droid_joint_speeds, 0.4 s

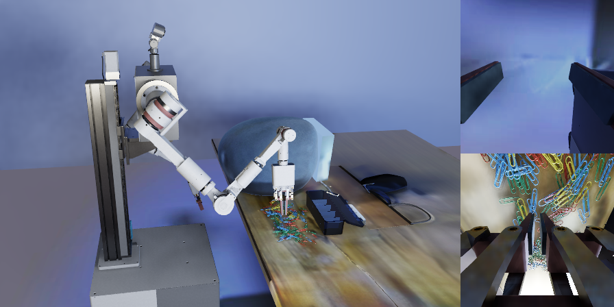R joints 135 -71 -98 -92 15 134 -82, 518 -416 45, 1 -14 -99, 100 -9 3, 7. L joints -51 -81 103 -105 8 48 -20, 284 432 -336, 30 0 -95, 1 -100 0, 78. Torso joints 476. Base. Camera 26 -1959 873, 17 92 -34, 98 -18 0

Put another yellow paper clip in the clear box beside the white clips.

[-0.05, 0.06, -0.06, -0.08, 0.08, -0.01, -0.18, 0.93, 0.00, 0.00, 0.00, 0.00, 0.00, 0.00, 0.00, 0.00, 0.000, 0.000, 0.000, 0.000]
